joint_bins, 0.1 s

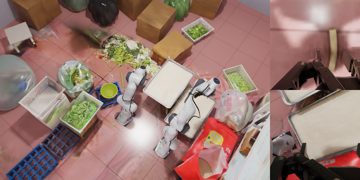R joints -30 -6 23 -71 14 59 111, 428 -278 623, -10 19 -98, 91 -37 -17, 88. L joints 3 21 13 -136 -13 156 113, 480 455 18, 0 0 -100, 100 5 0, 44. Camera -732 -401 2611, 36 29 -89, 64 -77 1

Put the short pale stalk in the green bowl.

128 128 128 128 128 128 128 255 129 128 127 128 127 128 129 9
